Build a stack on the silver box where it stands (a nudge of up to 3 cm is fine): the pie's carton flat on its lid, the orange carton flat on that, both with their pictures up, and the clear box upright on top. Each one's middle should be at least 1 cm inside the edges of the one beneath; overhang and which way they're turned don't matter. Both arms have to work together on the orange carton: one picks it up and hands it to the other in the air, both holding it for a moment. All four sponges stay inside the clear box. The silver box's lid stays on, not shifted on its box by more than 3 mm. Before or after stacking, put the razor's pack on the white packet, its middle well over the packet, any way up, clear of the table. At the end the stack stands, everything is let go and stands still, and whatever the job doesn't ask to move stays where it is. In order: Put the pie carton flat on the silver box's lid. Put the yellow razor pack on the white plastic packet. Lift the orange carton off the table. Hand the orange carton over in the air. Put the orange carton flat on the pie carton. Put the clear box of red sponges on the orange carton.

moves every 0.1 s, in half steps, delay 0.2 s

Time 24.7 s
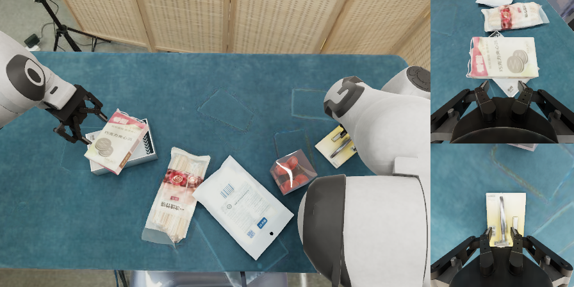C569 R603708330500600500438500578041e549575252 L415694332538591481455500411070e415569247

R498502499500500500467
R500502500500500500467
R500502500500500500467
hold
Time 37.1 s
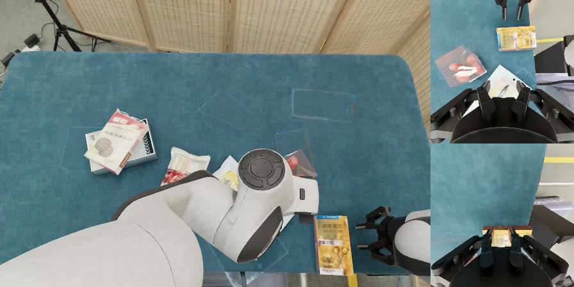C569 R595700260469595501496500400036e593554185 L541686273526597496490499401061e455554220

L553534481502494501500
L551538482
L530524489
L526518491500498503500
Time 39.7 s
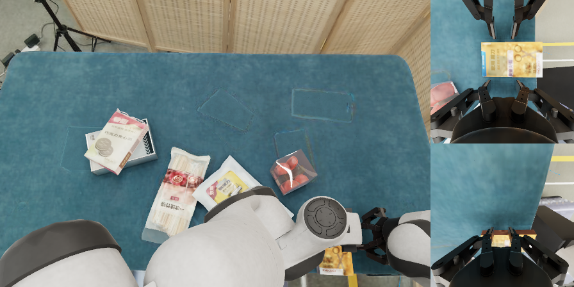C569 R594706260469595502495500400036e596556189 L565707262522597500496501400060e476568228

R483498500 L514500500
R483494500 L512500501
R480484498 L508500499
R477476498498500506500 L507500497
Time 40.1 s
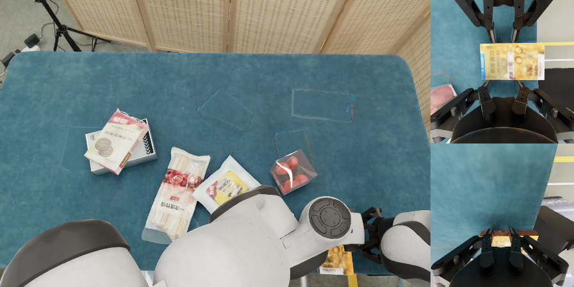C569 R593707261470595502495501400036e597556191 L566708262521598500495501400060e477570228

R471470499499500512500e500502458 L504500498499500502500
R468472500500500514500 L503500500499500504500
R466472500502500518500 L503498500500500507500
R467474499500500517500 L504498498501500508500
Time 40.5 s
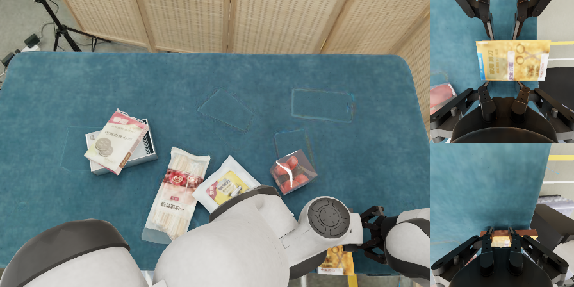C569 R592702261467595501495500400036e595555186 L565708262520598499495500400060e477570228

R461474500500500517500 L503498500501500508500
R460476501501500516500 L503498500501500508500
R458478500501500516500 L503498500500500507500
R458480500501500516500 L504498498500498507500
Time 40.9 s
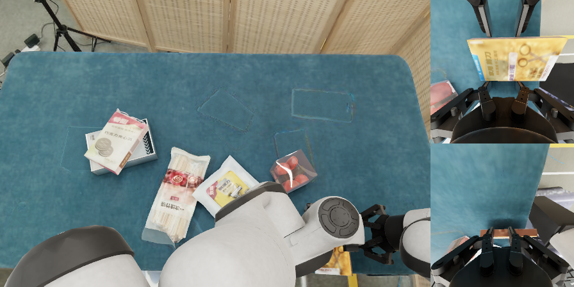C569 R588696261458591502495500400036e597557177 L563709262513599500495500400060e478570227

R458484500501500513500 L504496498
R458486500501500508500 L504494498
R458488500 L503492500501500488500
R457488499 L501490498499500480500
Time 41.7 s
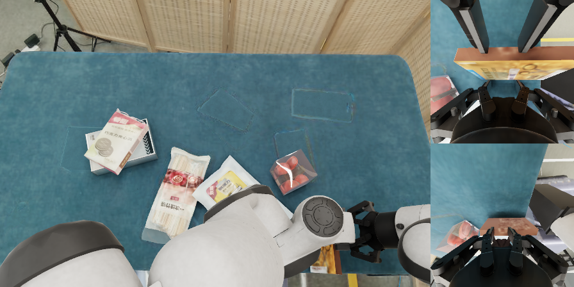C569 R576689262453588503495500400036e597559170 L560709263520598499496500400060e476569229

R467504494500500483500 L495492497498500479500
R467506494500500486500 L491498496498500479500
R477508494499500492500 L494500498498500482500
R483510493 L498498499499502484500
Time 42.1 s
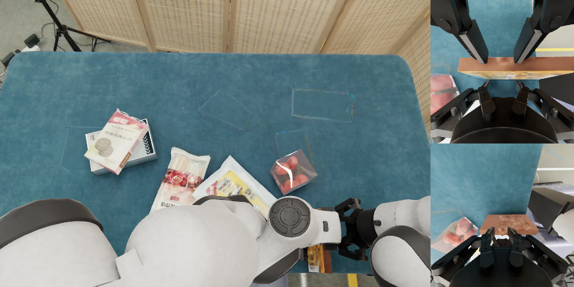C569 R570688263462593502495500400036e593556169 L560708262533594499496501400060e471568233

R490508493 L502496497499502492500
R493508493
R496506492
R497506493 L501498496
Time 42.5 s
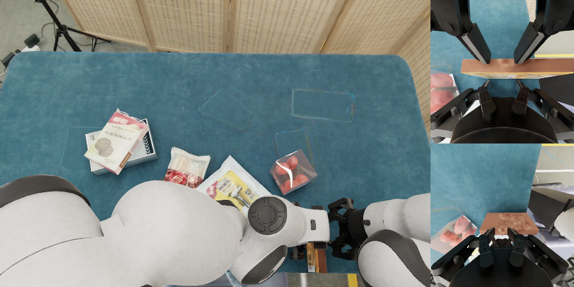C569 R567688263466594502495500400036e591555170 L559708263543590498496500400060e465571241

R496500495
R495492494
R495476494500500497500e503514461 L490482500
R497464498501500496500e503518451 L481466499
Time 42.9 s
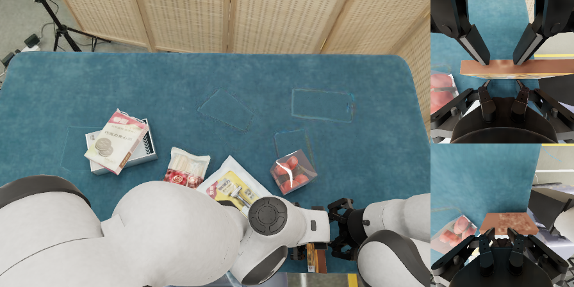C569 R567688262466594501495499400036e591555170 L559708262543590498495500400060e465570241

R496476499493500485510 L467456501500500493500
R493498495484498474510 L461462500499500487500
R490510500483496469517 L456472501499500480500
R489506505488498475510 L460476501499502480500
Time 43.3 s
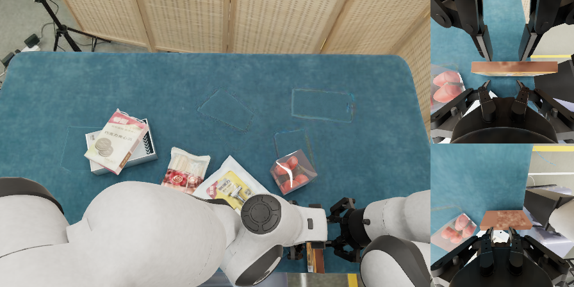C569 R566683261472596497495496400042e589556165 L555701263545589498496500400060e458567240

R496500502491498484508 L471478497498502482500
R500500500495498489500 L482486497498500489500
R499500502496500492509 L490488498500500490500
R499502502497500490509 L491488496500500490500
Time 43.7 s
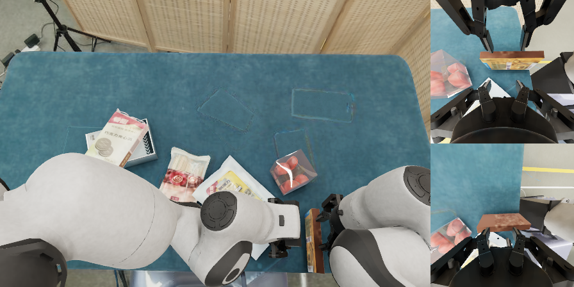C569 R564685261487599489496488401055e584551174 L548697263555584498496500400060e444567246

R498502503496498492506 L486488500499500492500
R497502505496498492500 L483492503500502493500
R498500503497500493500 L491490499500502493500
R496500502497500493500 L493492495499500492500
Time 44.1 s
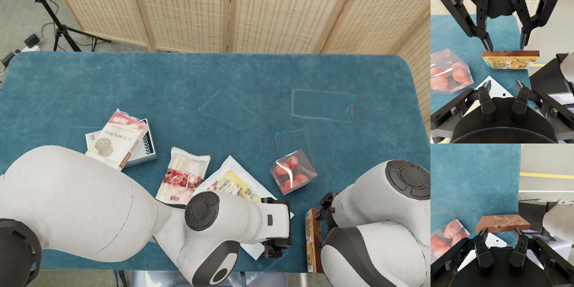C569 R564685261494599485496485401064e581550177 L544695263559580498496500400060e437569249

R497500500497500493500 L488492499500500493500
L492494501
R499500504501454506500 L498496499
R500500503501410516500 L502498497
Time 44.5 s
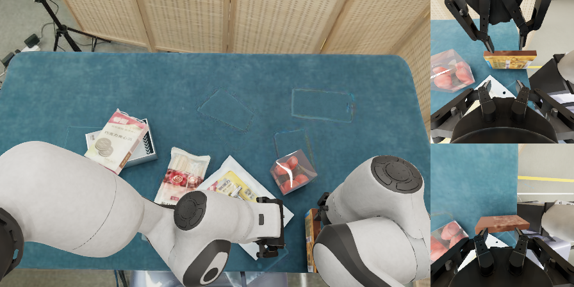C569 R563685261498598483495483402064e579549180 L542693263563578497496500400060e431571251

R502498501501400520500
R503496502501400520500
R502498501501398520500
R499500502501398520500
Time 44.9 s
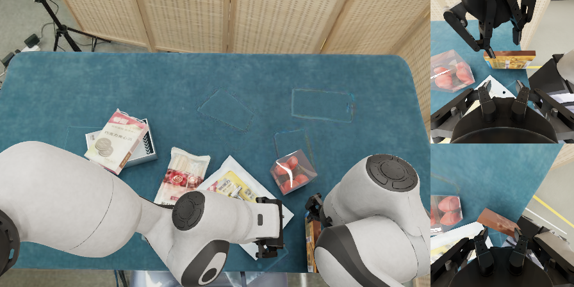C569 R564685261500598482555485418064e584550180 L542692263563577497495500400060e430570251

R499500502501400520500
R500498503501400520500
R500498503502444511500
R500500503502488504500
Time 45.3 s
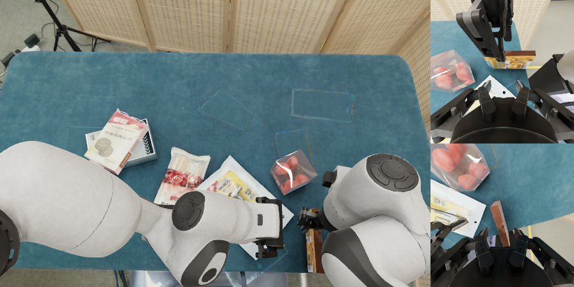C569 R563685261500598482598497480064e591554179 L542692263563577497495500400060e430570251

hold
hold
hold
hold
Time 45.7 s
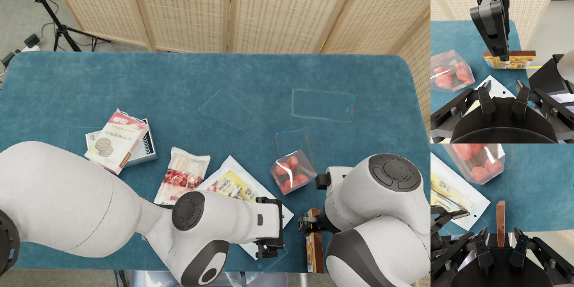C569 R563685261499598482600500495064e594555179 L542692263563577497496500400060e430570251

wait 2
R500520503500498500500 L480490518486490502500
R500538507500494500500 L459482535477482506500
R500552507498496499460 L442476547473480508500
R500550507500500500460 L446476543470478508500
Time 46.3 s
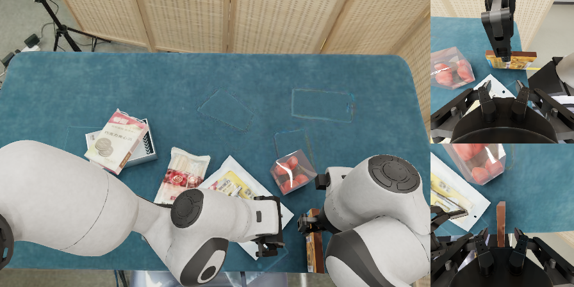C569 R563686261499598483600500495064e594555179 L541692263563577497499497400060e429570251

R500526503500500500460 L457474533470478508500
R502508501500500500460 L455474539470478508500
R498496499499500502460 L450478540469478510500
R500498500499500502467 L449478538469480510500
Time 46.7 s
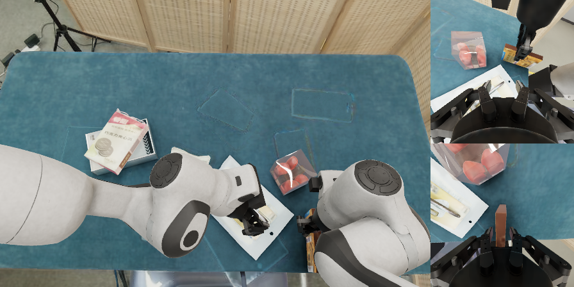C569 R564695262500598483600500497042e588551192 L530687273560579490516476404060e414568246

R500498500500500500476 L452476537469478510500
R498500499500500500483 L455476537471478509500
R496476502500504500483e528512471 L452476537471478509500
R497452505500506500483e543520445 L453476536469478510500
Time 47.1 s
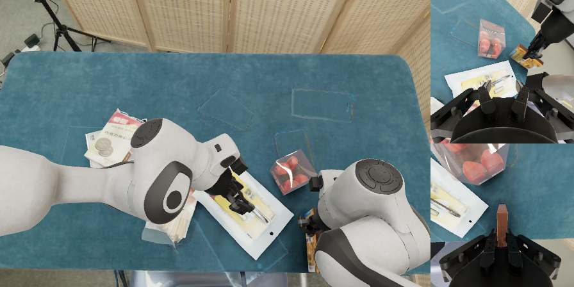C569 R564695262500598482600500497017e589552190 L518682283558580481536455418060e406566240

R491434516500518500490 L452476537469478510500
R488438524500528500490 L454476538470478508500
R478444531498530499490 L454478538470478508500
R477442530498532499490 L452478540469478510500
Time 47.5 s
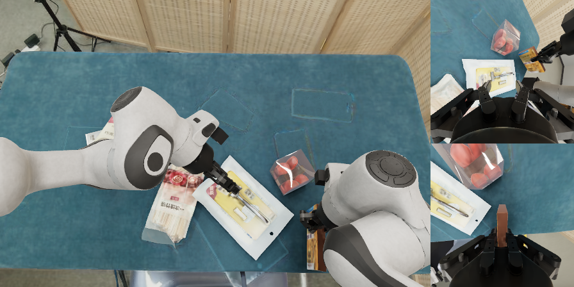C569 R562686264497599483599501487017e595555183 L508677290557578474552441438060e404564236

R479440529500532500490 L455478539469478510500
R479440527500532500490 L460478536470478508500
R477444526498532499490 L468482529470478508500
R474446526498534499490 L469486527470478508500
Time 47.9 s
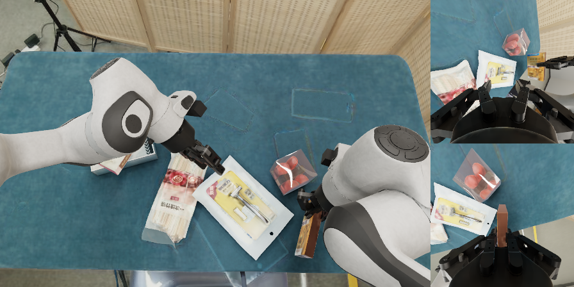C569 R557674271493599484593500464017e595555181 L498673298557575467564433462060e404564236

R471460524498536499490 L477486523470480508495
R469474520500536500490 L479486519470478508495
R467488516500536500490 L484488516470478508500
R464490516500536500490 L487490515470478508500
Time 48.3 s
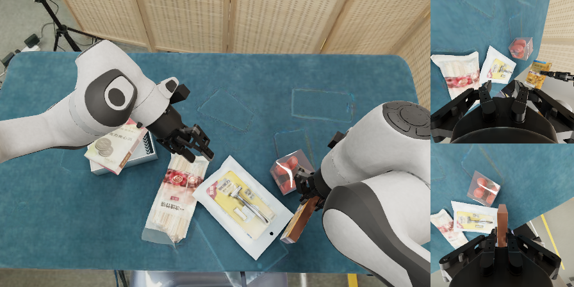C569 R552665276490599486583500444017e594555180 L492670303559571461572432485058e404565237

R465492515498536499490 L492492511470478508500
R465492519500536500490 L493492510470478508500
R465496519500536500490 L495494507470478508500
R466498518500536500490 L497494508468478507500
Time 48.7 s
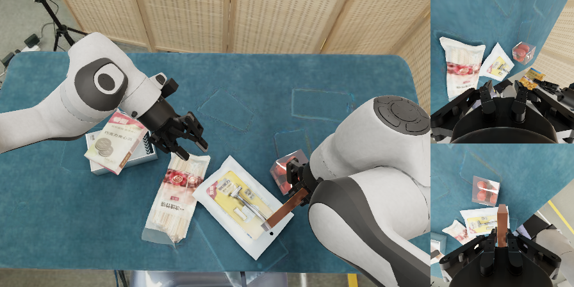C569 R545663279486598489562500421017e590553182 L488668306562565456576438517055e405567240

R464500516498536499490 L500496507468478507500
R463500518500536500490 L501496506470478508500
R463506518500536500490 L503494502471476509500
R463508518500536500490 L504494501471476507500
